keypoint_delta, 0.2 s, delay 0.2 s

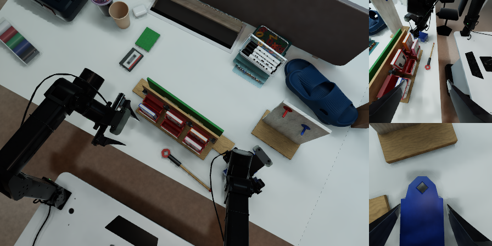R 219 1093 65, 38 88 28, 60 -1 -80, 87. L -169 924 164, 71 60 -37, -45 -2 -89, 82. Camera 1126, 0 98 20, 100 0 0

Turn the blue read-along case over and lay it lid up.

R505512505514501480484502521 L500500500498500496502500504
